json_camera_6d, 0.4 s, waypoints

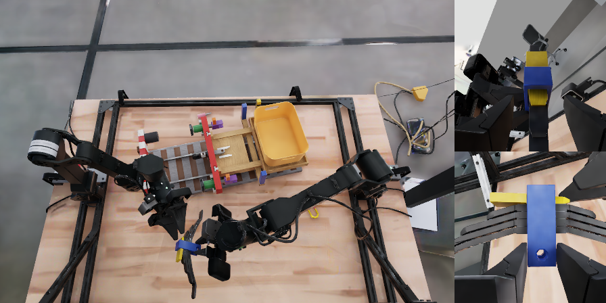R -75 255 807, -79 39 47, 3 -75 67, 22. L -131 218 820, 42 82 -39, -50 57 65, 39. Camera 1017, -1 -43 -90
{"right": {"position": [-0.075, 0.255, 0.807], "rotation": [-0.611, -0.541, -0.578, 0.031, -0.746, 0.665], "gripper": 0.022}, "left": {"position": [-0.131, 0.218, 0.820], "rotation": [-0.757, 0.079, -0.648, -0.499, 0.569, 0.653], "gripper": 0.039}}

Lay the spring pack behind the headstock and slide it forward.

{"right": {"position": [-0.022, 0.187, 0.737], "rotation": [-0.369, -0.324, -0.871, -0.252, -0.867, 0.429], "gripper": 0.000}, "left": {"position": [-0.133, 0.212, 0.822], "rotation": [-0.759, 0.079, -0.646, -0.497, 0.571, 0.654], "gripper": 0.040}}
